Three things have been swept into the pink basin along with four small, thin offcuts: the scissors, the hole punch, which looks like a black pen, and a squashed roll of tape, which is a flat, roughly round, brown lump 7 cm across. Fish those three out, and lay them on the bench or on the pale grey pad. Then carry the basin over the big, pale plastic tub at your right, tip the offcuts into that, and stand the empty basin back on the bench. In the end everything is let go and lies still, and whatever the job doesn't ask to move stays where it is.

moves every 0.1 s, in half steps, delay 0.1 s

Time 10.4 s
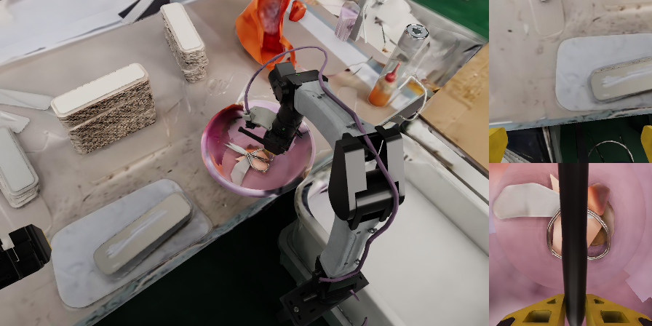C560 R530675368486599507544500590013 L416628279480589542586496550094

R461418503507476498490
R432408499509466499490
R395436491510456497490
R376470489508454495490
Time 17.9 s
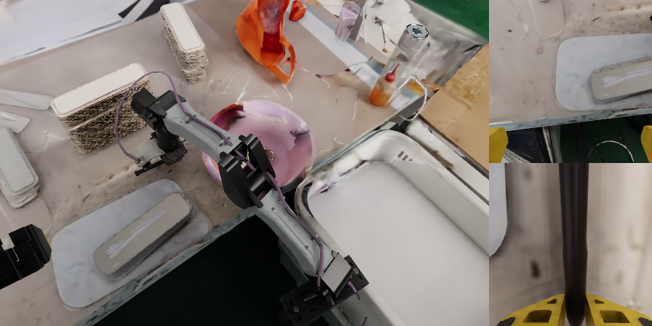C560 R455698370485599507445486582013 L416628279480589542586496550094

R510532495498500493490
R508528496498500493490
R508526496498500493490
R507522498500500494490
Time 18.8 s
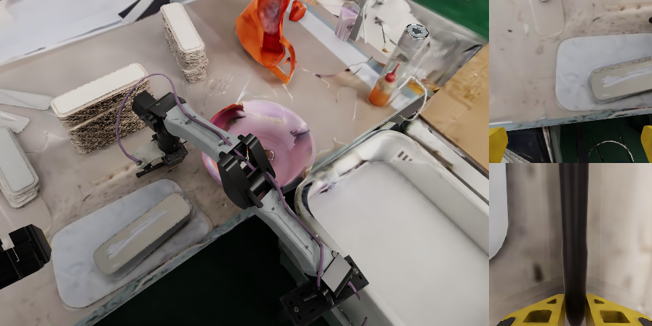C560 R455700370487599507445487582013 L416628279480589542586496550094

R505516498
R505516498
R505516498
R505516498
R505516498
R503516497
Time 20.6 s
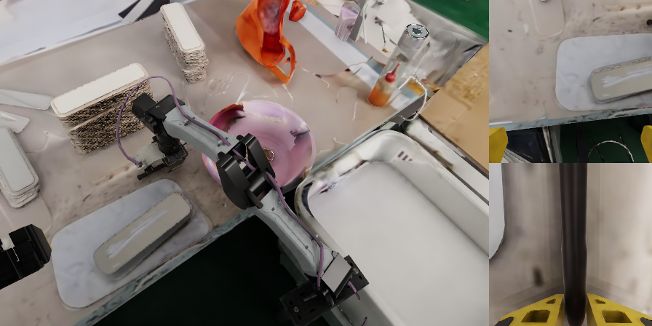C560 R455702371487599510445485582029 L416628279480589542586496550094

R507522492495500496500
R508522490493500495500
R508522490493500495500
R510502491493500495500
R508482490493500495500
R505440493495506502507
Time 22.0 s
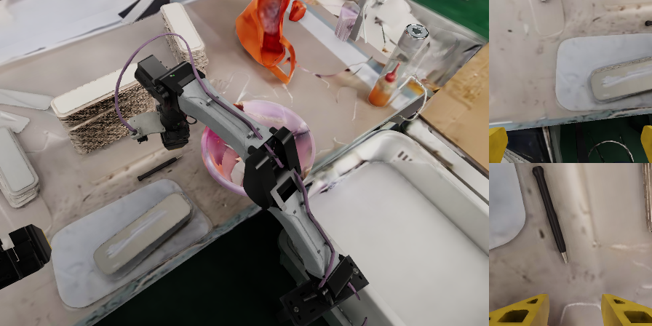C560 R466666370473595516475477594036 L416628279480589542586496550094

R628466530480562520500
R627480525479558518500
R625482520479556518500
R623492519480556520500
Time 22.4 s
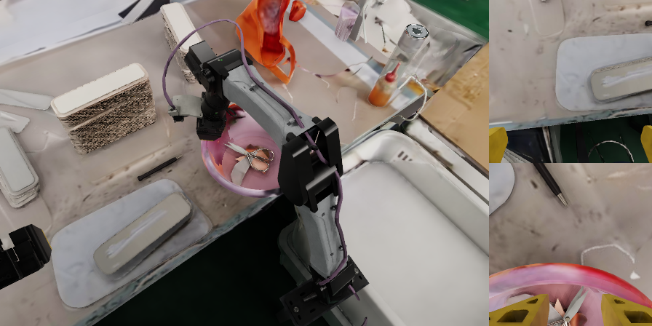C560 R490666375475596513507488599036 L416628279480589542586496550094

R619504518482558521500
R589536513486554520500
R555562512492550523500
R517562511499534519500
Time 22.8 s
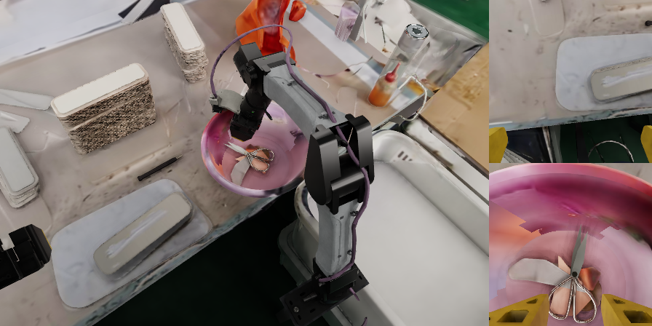C560 R510674377475596510536500593036 L416628279480589542586496550094

R493548514506520517500
R483510524513512517500
R485490524513508516500
R488478517510506512500
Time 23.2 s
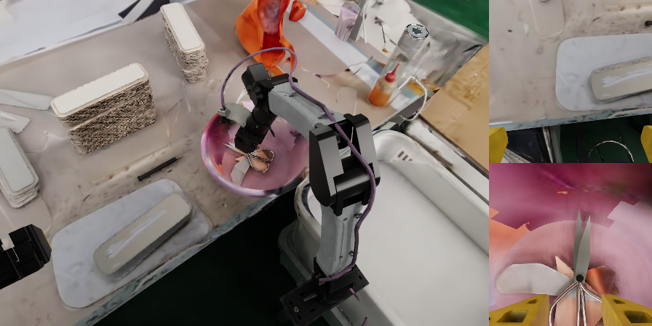C560 R511683377472595511543502590036 L416628279480589542586496550094

R491476512507504509500
R494478506505504508500
R494478504504502508500
R494478504504502508500
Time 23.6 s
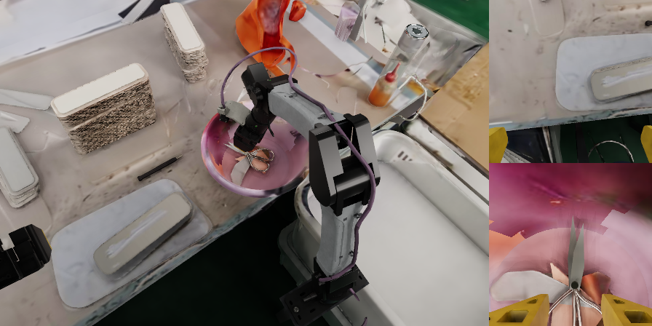C560 R510682378471595513544501590036 L416628279480589542586496550094

R495478502504502508500
R495478502504502508500
R495478502504502508500
R495478502504502508500
R495478502504502508500
R497480503504502508500
R499484504504502506500
R499492504
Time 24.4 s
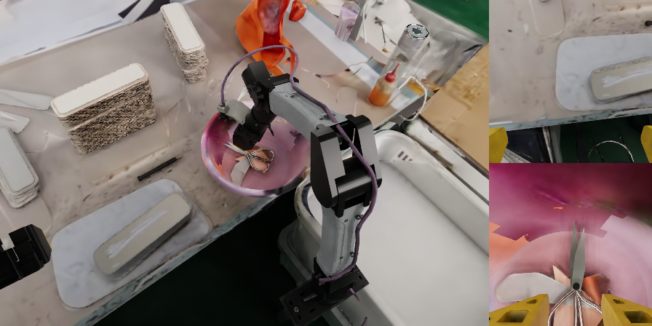C560 R509680378469594514544501590036 L416628279480589542586496550094

hold
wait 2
R502504501
R501504498
R501504498
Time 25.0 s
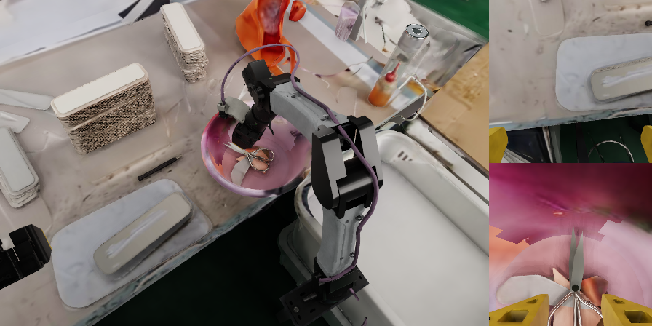C560 R509679378468593515544501590036 L416628279480589542586496550094

hold
hold
hold
R497522501
R494544504500504500500
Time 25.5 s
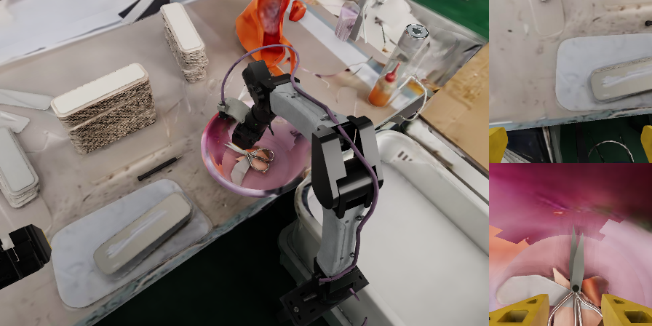C560 R509680378468593515544501590036 L416628279480589542586496550094

R494562506
R495566509
R493564512
R494556511499502497500
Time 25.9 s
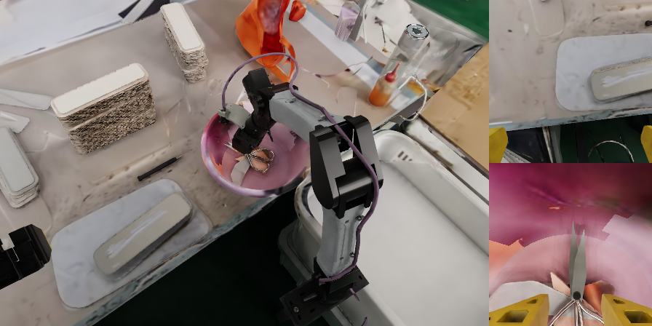C560 R509686378467593517546500589036 L416628279480589542586496550094

R495554509
R496552505
R497552501
R498552499495500496500
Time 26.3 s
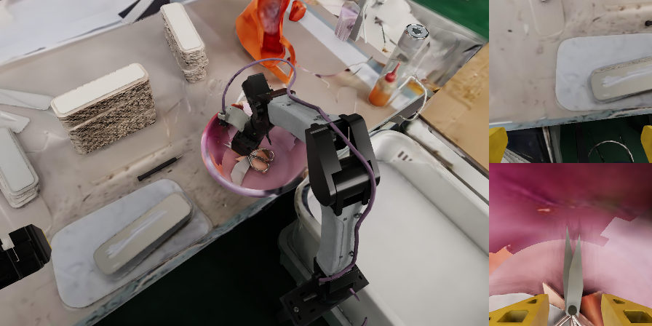C560 R508690379467593518547500588036 L416628279480589542586496550094

R498550499495500496500
R498548499495500496500
R499548497495500496500
R499544497496500494500
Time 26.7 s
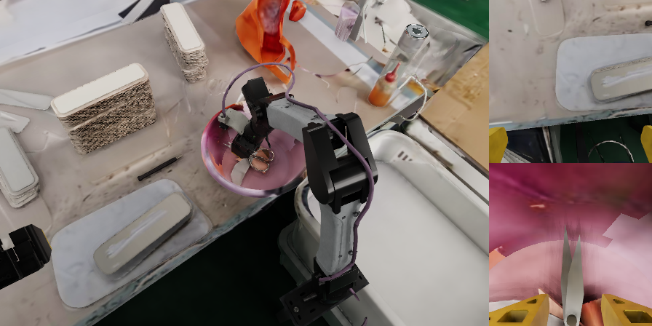C560 R508693379467593518547500588036 L416628279480589542586496550094

R499540497496500494500
R499534497496500494500
R501532496494500494500
R502534494494500494500
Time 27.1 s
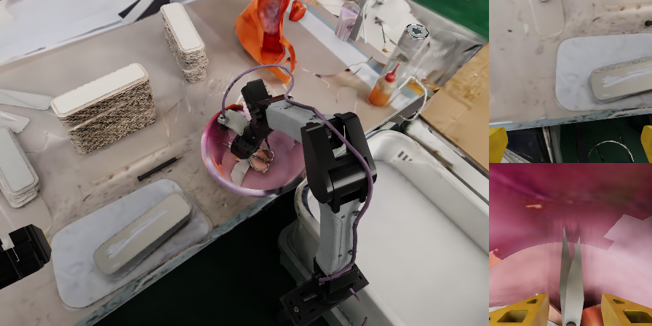C560 R508694380466592519548499588036 L416628279480589542586496550094

R502534494494500494500
R502532494494500494500
R502532494494500494500
R502532494494500494500
R502532494494498494500
R502532494494498494500
R502528494496500494500
R501520496
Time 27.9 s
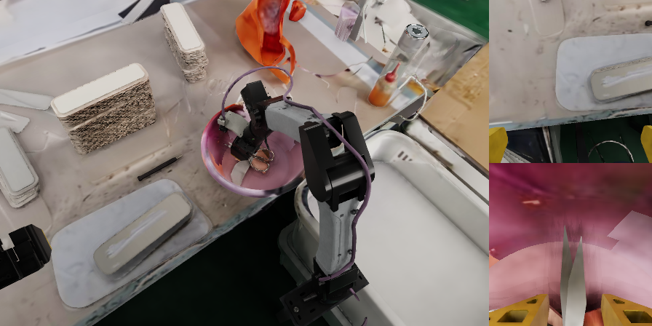C560 R508696379467593517548501588036 L416628279480589542586496550094

R501518498
R503516499
R503516499
R503516499
R503516499
R503516499
R503516499
R503516499
R503516499
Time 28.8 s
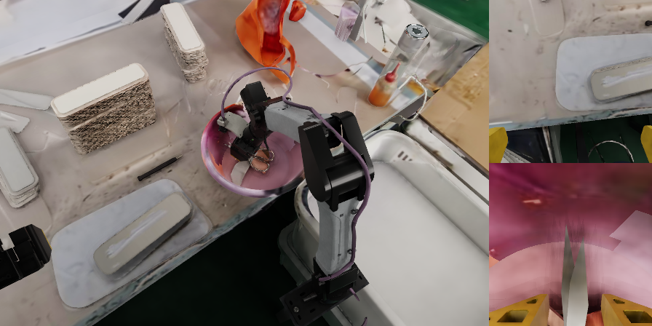C560 R508696379467593517548500588036 L416628279480589542586496550094

R503512499
R502506501
hold
hold
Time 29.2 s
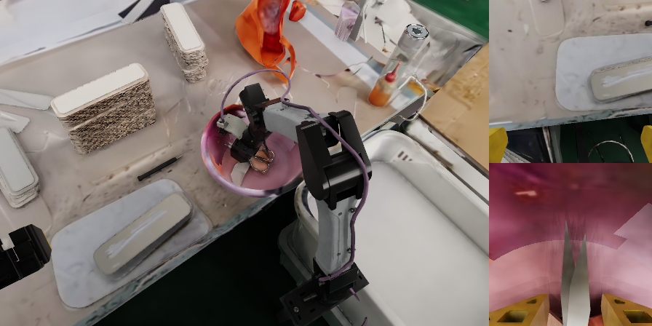C560 R508698379469594516548500588036 L416628279480589542586496550094

hold
R502500501500500500464
R502500501500500500464
R500500500500498500484
R500500500500498500484
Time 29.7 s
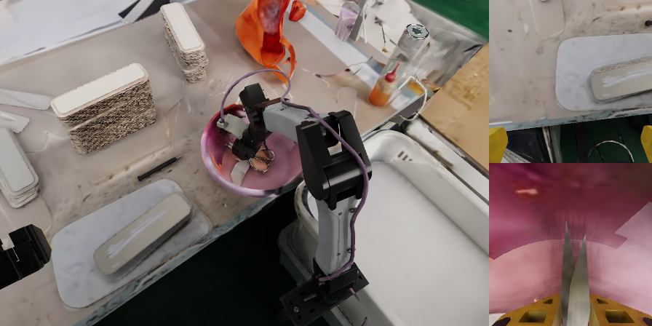C560 R508698379469594516548500588017 L416628279480589542586496550094

R500500500500498500484
R502470501500500500490
R502442501
R519410501499514502490
R533380503505526504490
R549372501507540505490
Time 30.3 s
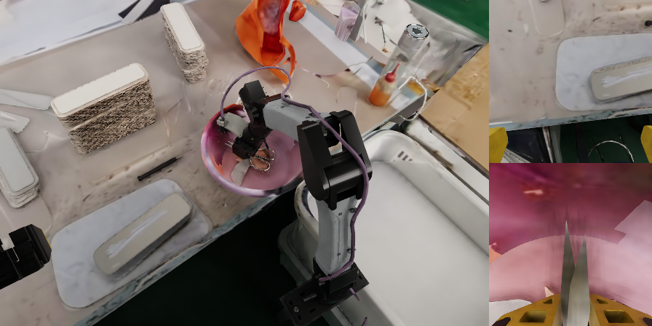C560 R509694378471594514550503586017 L416628279480589542586496550094

R559374502511548506490
R565390502509554505490
R568406499507554505490
R551436495503540503490
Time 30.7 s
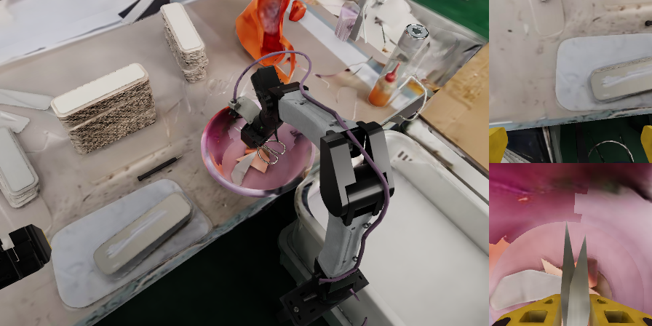C560 R518678379473593525569500572017 L416628279480589542586496550094

R532460493501526503490
R516474491501514503490
R512480491501508503490
R508476495
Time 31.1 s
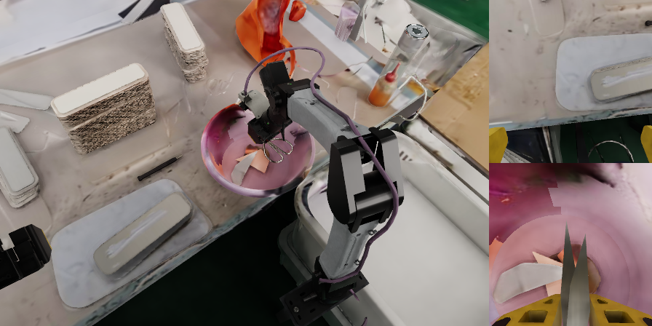C560 R521676378476593527576501565017 L416628279480589542586496550094

R508474496
R507472498
R507472498
R507472498506502502490
R507472498506502502490
R507472498506502502490
R507472498506502502490
R507472498506502502490
R506474500506502502490
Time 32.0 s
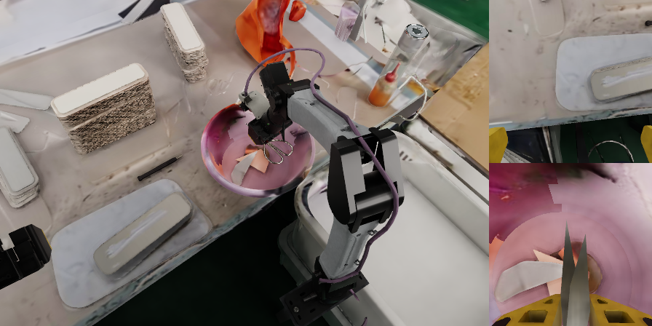C560 R521676378476593527576501565017 L416628279480589542586496550094

R504480499
R502490501
hold
hold
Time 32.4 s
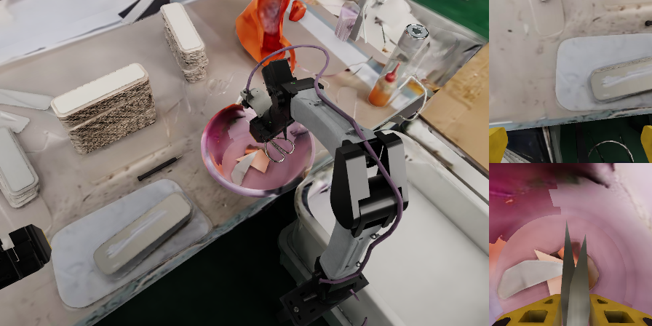C560 R522673378475593529576500565017 L416628279480589542586496550094

hold
R509474505500508500490
R514450509500516500490
R548430532500532500490
R576418553503546503490
R609442568501556503490
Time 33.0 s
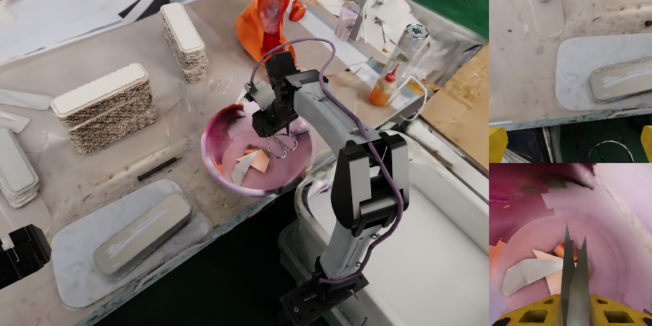C560 R527664382478592532583501555017 L416628279480589542586496550094

R625478571497558503490
R627508572493556502490
R623524577490554503490
R622522579492554504490
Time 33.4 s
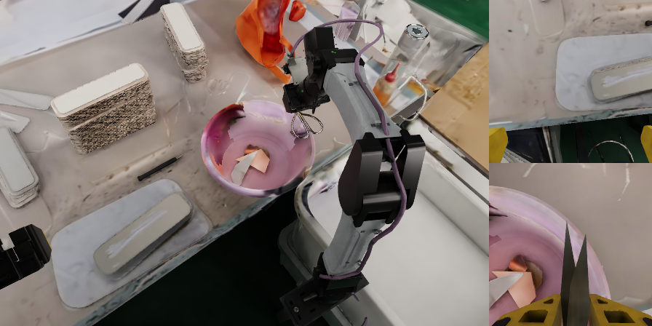C560 R550660392488592538597502526017 L416628279480589542586496550094

R621514582496554505490
R623510583499554504490
R624512581497554503490
R619536577494558504490
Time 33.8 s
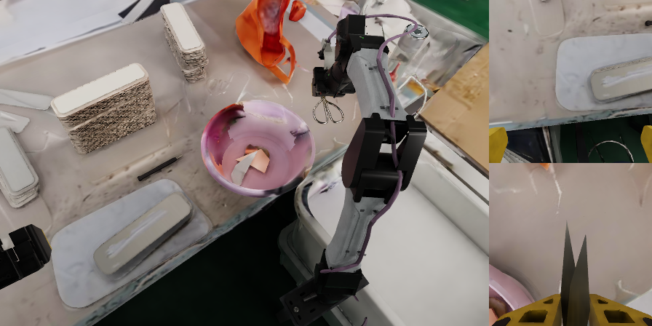C560 R571659405497591541600504498017 L416628279480589542586496550094

R615560570489564507490
R590606550482564508490
R568638535479564510490
R536652513477556511490
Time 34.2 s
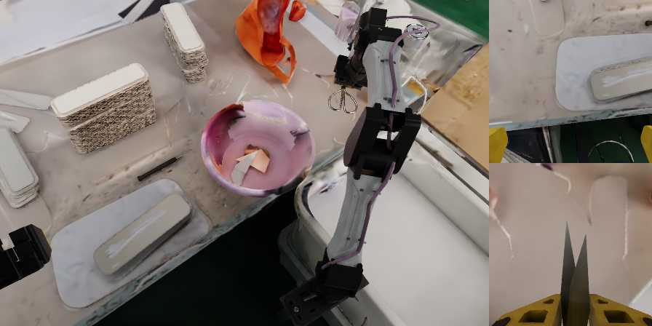C560 R588670414507593536594507466017 L416628279480589542586496550094

R518646509480550508490
R507616509488538504490
R505598510493528502490
R499578508496518501490
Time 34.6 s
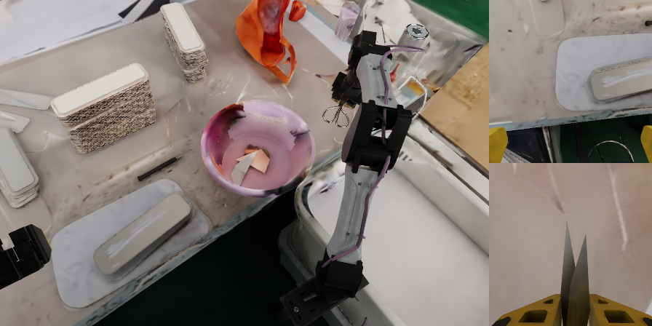C560 R590686413509596526584506446017 L416628279480589542586496550094

R497568508498510499490
R496564505
R495564502
R496556505
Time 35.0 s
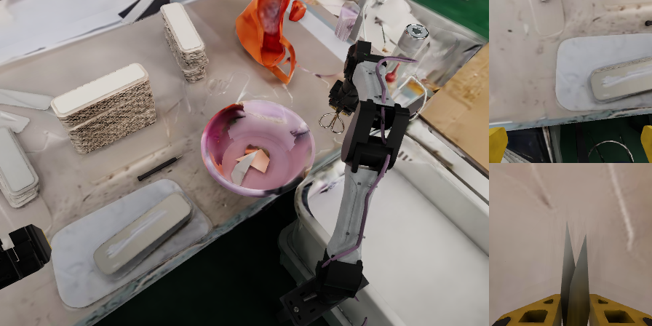C560 R590694411509597524581506442017 L416628279480589542586496550094

R495548507
R495542507
R496542505
R497528508
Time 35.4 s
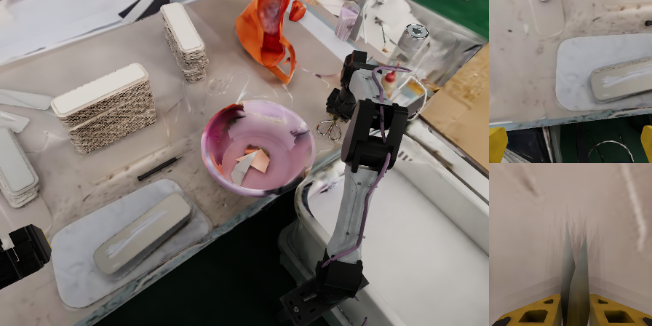C560 R590701410509597522581506442017 L416628279480589542586496550094

R498514512506500496490
R497506514506500496490
R497504509
R497504508
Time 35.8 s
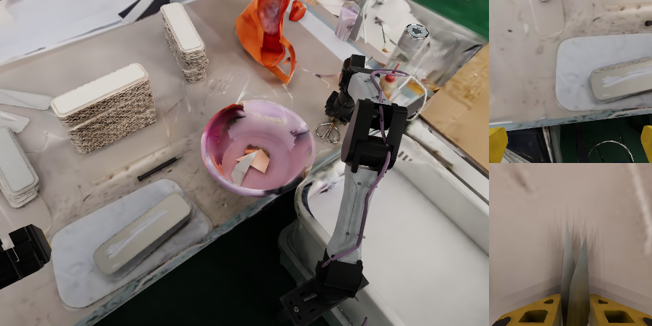C560 R590702411510597524581506442017 L416628279480589542586496550094

R496504505
R496504505
R496506505
R496504505
R496506505
R496504505
R496504505
R496506505
R496504505
R496504505501498496518
R496504505499498496518
R496504505499498496516
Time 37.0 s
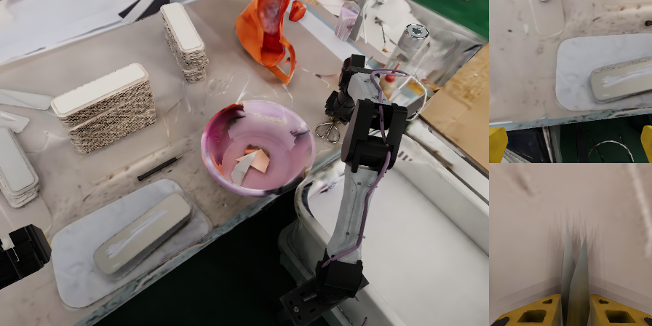C560 R590702411510596525581507442033 L416628279480589542586496550094

R497506501
R497506501
R495506502
R497486501
R496464501
R497426503503498497540
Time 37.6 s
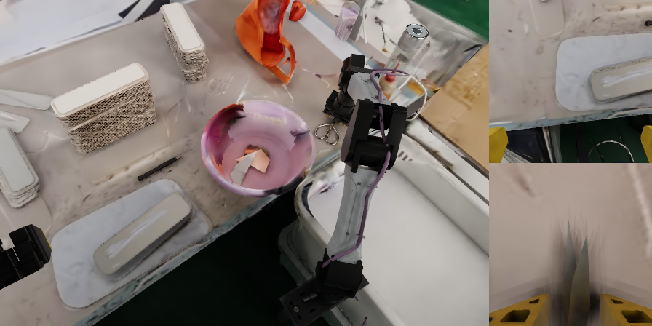C560 R590701411510597524581506442034 L416628279480589542586496550094

R497390508508498495540
R495358507514496492540
R494338504518496492520
R474340490514494492511
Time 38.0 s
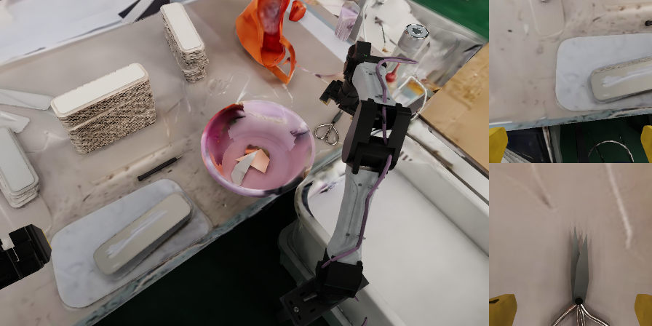C560 R590684412511595529581508442091 L416628279480589542586496550094

R456354475509494493500
R421394454500492494500
R397428439496494494500
R381464429489494496500
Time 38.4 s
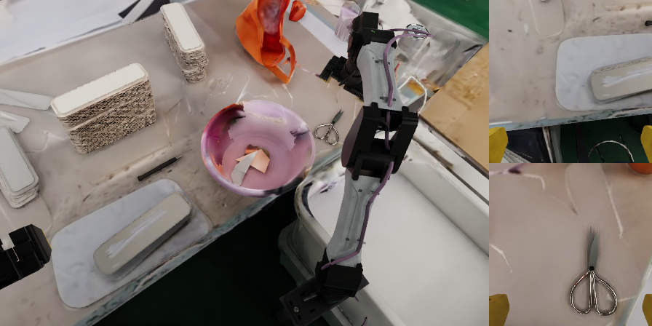C560 R580663409512593536584510446092 L416628279480589542586496550094

R378490426486498497500
R383504430486500497500
R387510429487502495500
R389504430489504496500
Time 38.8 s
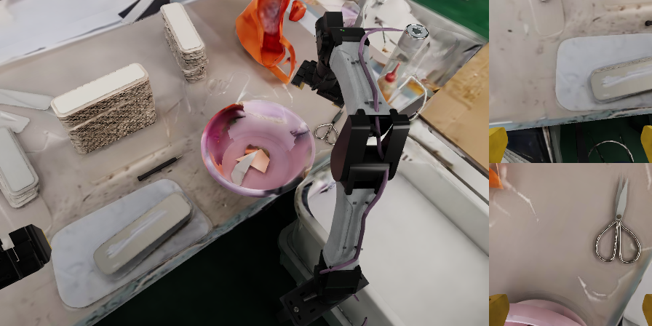C560 R559662397511595529586506450092 L416628279480589542586496550094

R389498430491504495500
R391500431491504495500
R392506429489504494500
R403536433489504494500
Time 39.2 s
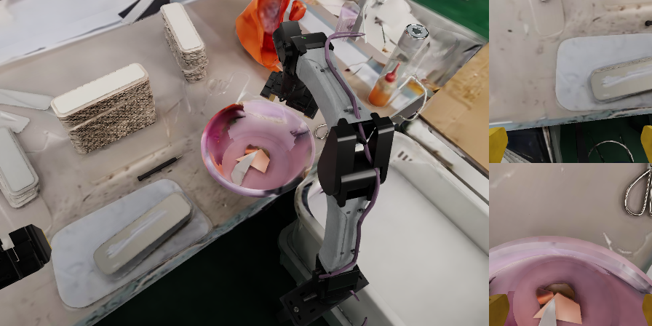C560 R538661387510596526588503452092 L416628279480589542586496550094

R413562436488504493500
R444590454492506493500
R469602480498506495500
R489592502504506495500
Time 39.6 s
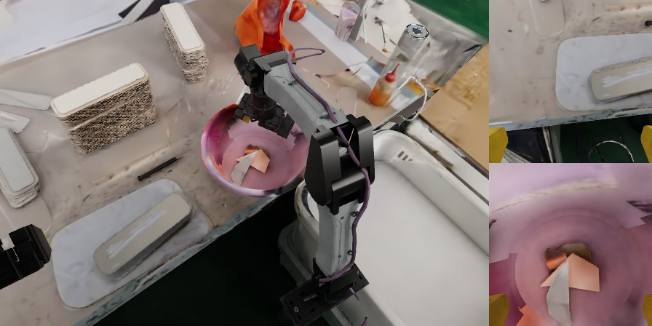C560 R525674376512598516588497454092 L416628279480589542586496550094

R496572516510504497500
R496540524511502498500
R501524522507502498500
R502512518506500496500
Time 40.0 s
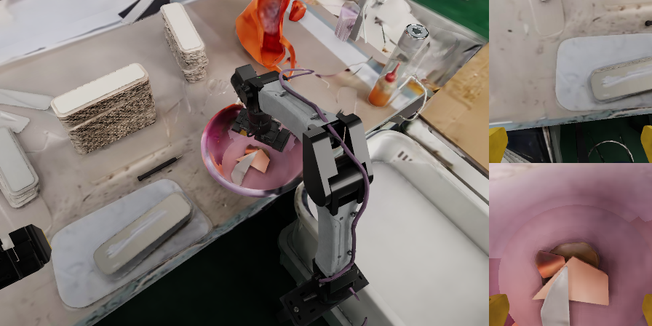C560 R525682376512598519588499452092 L416628279480589542586496550094

R503512510
R502512505
R505512504
R508512503500500494500
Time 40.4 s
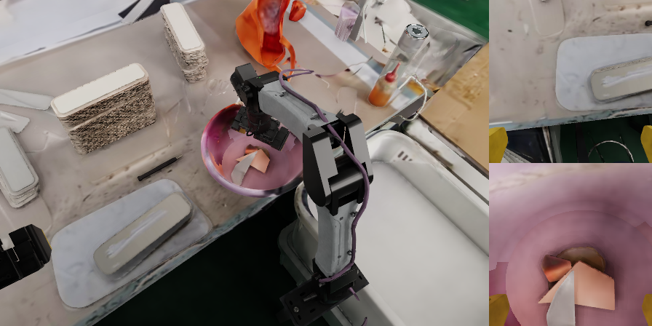C560 R525682377511597520588500452092 L416628279480589542586496550094

R508512503500500494500
R508514503500500494500
R506514502498500493500
R506514500498500493500
R508512501498500493500
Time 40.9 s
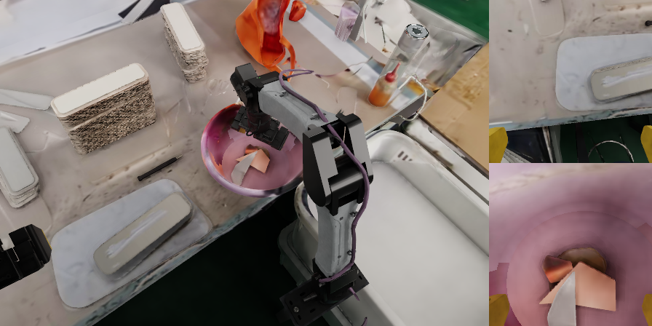C560 R525682377511597521588500452092 L416628279480589542586496550094

R508512501498500493500
R506534502498502493500
R501554503498502493500
R501572503498504493500
R502580505498504493500
R500578506498502493500
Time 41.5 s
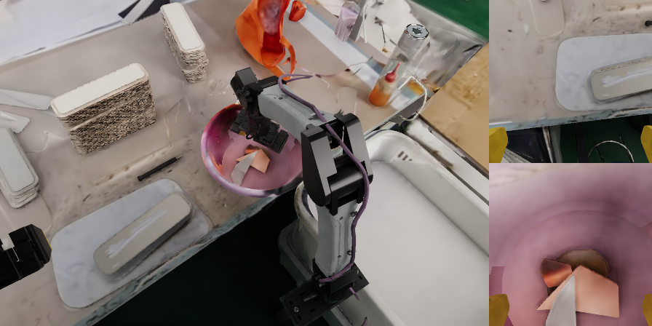C560 R525687377511597521587501450092 L416628279480589542586496550094

R500562506498500493500
R500552506498500493500
R501548504498500493500
R502550501498500493500
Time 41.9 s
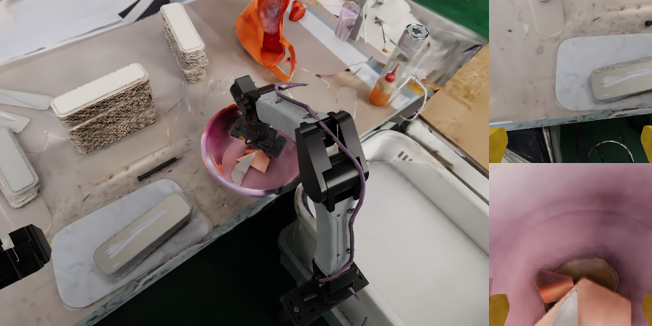C560 R524692378511597521587502450092 L416628279480589542586496550094

R504554495496500492500
R504552495496500492500
R503550499496500492500
R503550499496500492500
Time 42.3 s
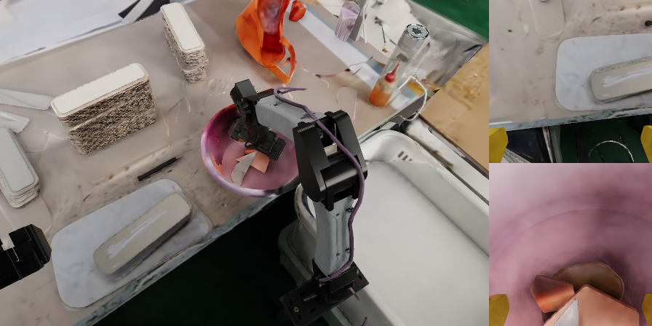C560 R524695378511597522586502449092 L416628279480589542586496550094

R503544497495498492500
R504538495495498492500
R504534495495498492500
R504532495495498492500
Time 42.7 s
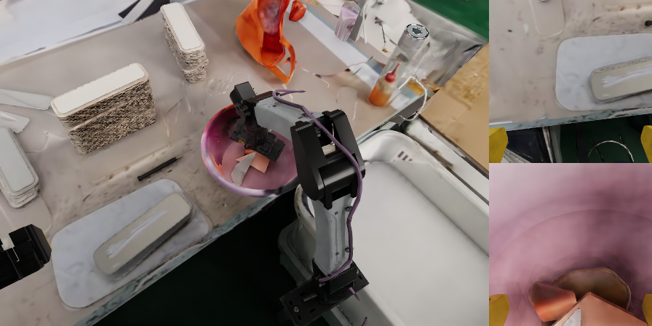C560 R524697379510597522586502449092 L416628279480589542586496550094

R505532493495498492500
R505532493495498492500
R505532493495498492500
R505532493495498492500
R505532493495498492500
R505528493495498492500
R504516495498498495500
R503504499
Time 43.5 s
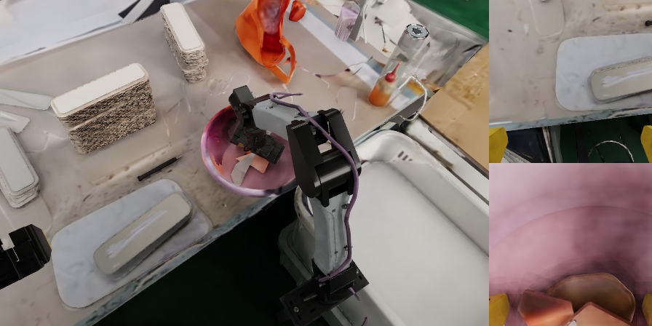C560 R524701378513597519586498450092 L416628279480589542586496550094

hold
hold
R501496503
hold
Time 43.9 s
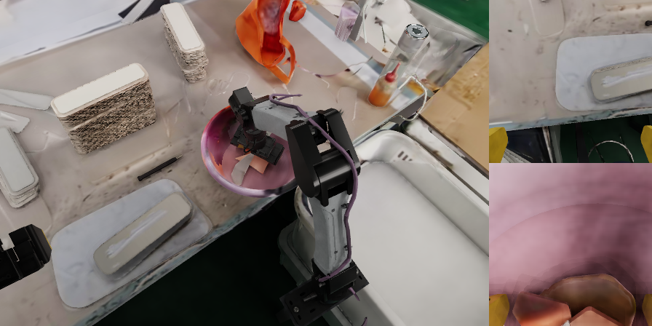C560 R525701378513597519586498450092 L416628279480589542586496550094

hold
hold
hold
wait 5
R501498498500500500460
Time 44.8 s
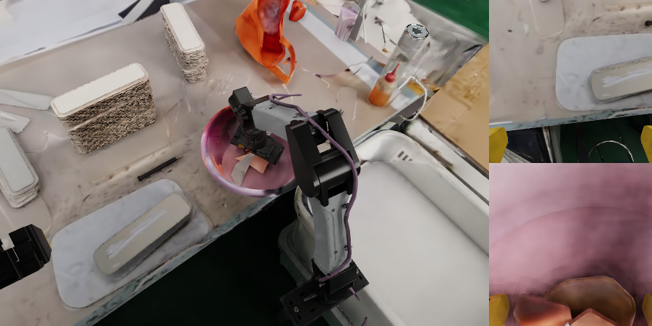C560 R525701378514597520587498450092 L416628279480589542586496550094

R501498498500500500460
R501498498500500500460
R498498499500500500460
R498498499500500500460
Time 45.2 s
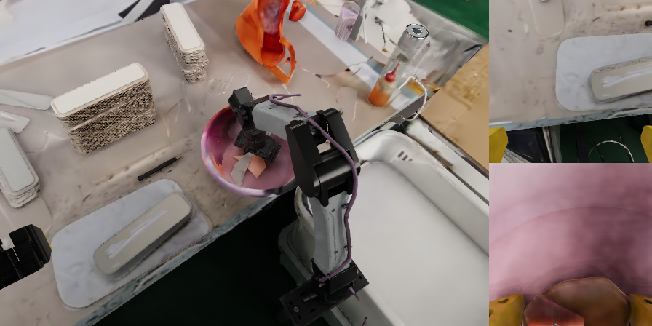C560 R525701378514597520587498450070 L416628279480589542586496550094

R498496499500500500460
R500486500508500496490
R502474501516500491490
R505460504527502484490
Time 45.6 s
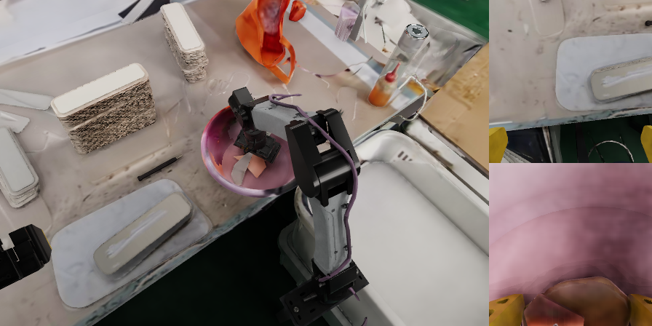C560 R525701378515596522587497451070 L416628279480589542586496550094

R508448507537502481490
R513440517544504480490
R514434531550506480490
R517434540554508479490
